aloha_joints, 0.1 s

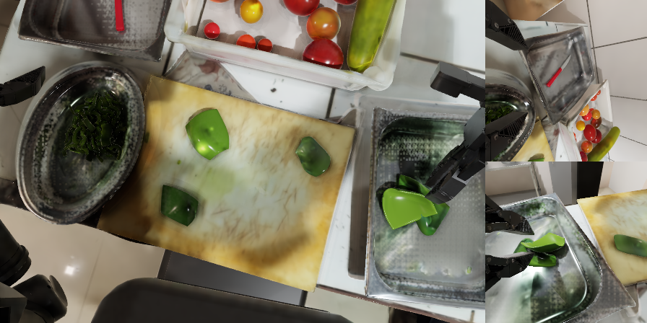R joints 75 -136 -46 -84 -45 35 83, 345 -302 60, -61 15 -78, 76 -18 -63, 33. L joints 3 7 48 -130 -31 47 -91, 374 444 134, 76 -30 -58, -37 -93 1, 103. Camera 168 5 770, 19 5 -98, 27 -96 0
[0.060, 0.127, 0.834, -2.268, -0.543, 0.828, -1.592, 1.00, 1.303, -2.372, -0.806, -1.461, -0.792, 0.612, 1.453, 0.32]

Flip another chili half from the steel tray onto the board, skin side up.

[0.060, 0.127, 0.834, -2.268, -0.543, 0.828, -1.592, 1.00, 1.330, -2.367, -0.808, -1.488, -0.804, 0.625, 1.404, 0.31]
